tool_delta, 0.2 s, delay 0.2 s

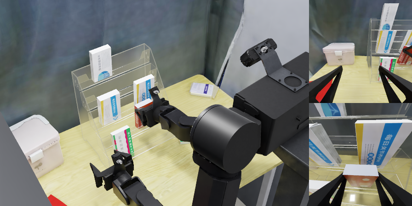R -37 1096 1197, -60 34 73, 78 3 63, 65. L -163 1093 944, -60 0 80, 80 -2 60, 89. Camera 1270, 0 67 74, 100 0 0

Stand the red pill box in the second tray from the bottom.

R489510506498498500495 L500500500500500500502
